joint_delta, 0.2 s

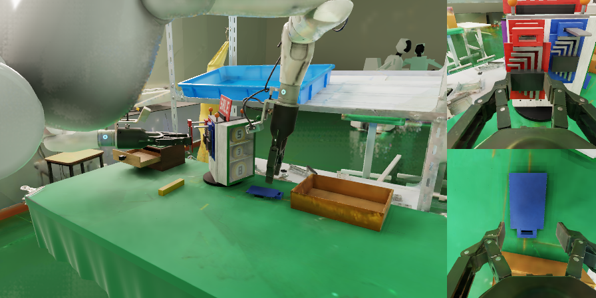R joints 118 -59 -103 65 -78 -71 24, 414 -208 65, -2 14 -99, 99 12 0, 72. L joints -30 41 46 -60 -10 61 65, 402 114 151, 68 -73 -7, -73 -69 0, 46. Camera -435 -534 422, 82 49 -28, 51 -86 0

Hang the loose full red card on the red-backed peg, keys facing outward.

R500500500500500500500501 L485509505489504476496487
